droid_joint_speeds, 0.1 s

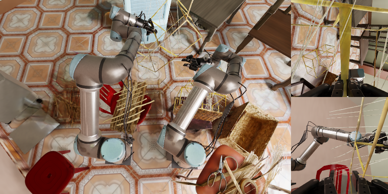R joints 60 -17 41 0 -46 -15, 633 -208 581, -23 93 29, 97 25 -3, 39. L joints 83 -44 65 -131 -148 145, 800 20 689, 9 -86 -50, 23 -47 85, 8. Camera -22 58 1471, 38 0 -93, 6 -100 2

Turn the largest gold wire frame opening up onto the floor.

[0.17, 0.10, 0.00, 0.65, -0.05, -0.54, 0.54, 0.04, -0.21, 0.05, 0.24, 0.00, 0.10, 1.00]
